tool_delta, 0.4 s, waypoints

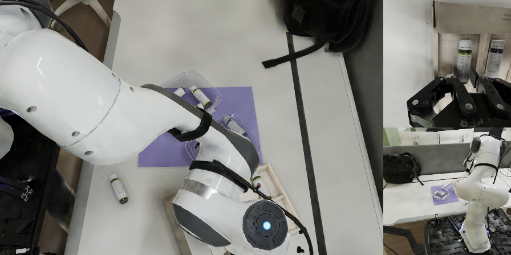R 75 856 236, -8 97 22, -34 -24 91, 28. Camera 878, 0 85 53, 100 0 0

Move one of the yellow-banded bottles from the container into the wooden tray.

R500519418500500500499
